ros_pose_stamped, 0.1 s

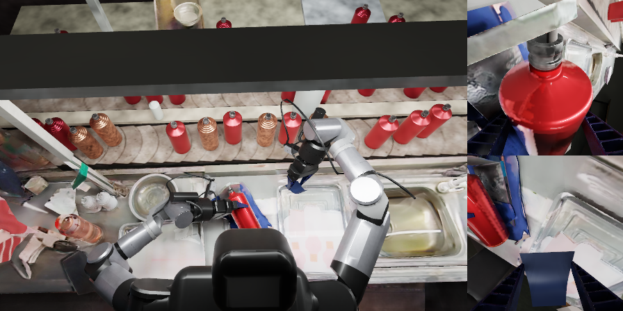R 403 -219 178, -29 27 -92, 40 -84 -37, 60. L 340 -8 89, 21 -77 -60, 5 -60 80, 82. Camera 28 -1 1258, 42 1 -91, -2 -100 -2
right_pose: {position: {x: 0.4027, y: -0.2195, z: 0.1781}, orientation: {x: -0.952, y: -0.231, z: 0.110, w: 0.168}}
right_gripper: {position: 0.0601}
left_pose: {position: {x: 0.3404, y: -0.0076, z: 0.0891}, orientation: {x: 0.891, y: 0.070, z: 0.084, w: 0.441}}
left_gripper: {position: 0.0816}

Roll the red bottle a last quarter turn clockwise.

right_pose: {position: {x: 0.4026, y: -0.2193, z: 0.1779}, orientation: {x: -0.952, y: -0.231, z: 0.110, w: 0.169}}
right_gripper: {position: 0.0194}
left_pose: {position: {x: 0.3400, y: -0.0103, z: 0.0928}, orientation: {x: 0.924, y: 0.092, z: 0.069, w: 0.364}}
left_gripper: {position: 0.0408}
